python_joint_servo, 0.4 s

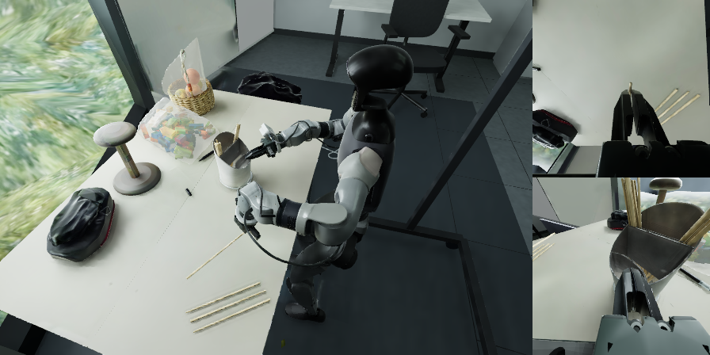R joints -25 -27 28 -19 35 31 -4, 346 1 118, 76 60 -23, 62 -78 0, 0. L joints -42 94 -42 -1 0 -21 -69, 257 266 101, 18 -9 -98, -84 50 -20, 3. Camera 77 655 757, 21 -66 -72, -95 -30 0
right.servo_j([-0.432, -0.477, 0.494, -0.331, 0.619, 0.545, -0.063])
right.gripper.move(0.000)
left.servo_j([-0.727, 1.636, -0.729, -0.010, 0.005, -0.362, -1.199])
left.gripper.move(0.003)

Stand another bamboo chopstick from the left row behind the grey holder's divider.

right.servo_j([-0.427, -0.477, 0.496, -0.324, 0.625, 0.561, -0.069])
left.servo_j([-0.914, 1.585, -0.550, -0.191, -0.452, 0.162, -1.259])
left.gripper.move(0.000)
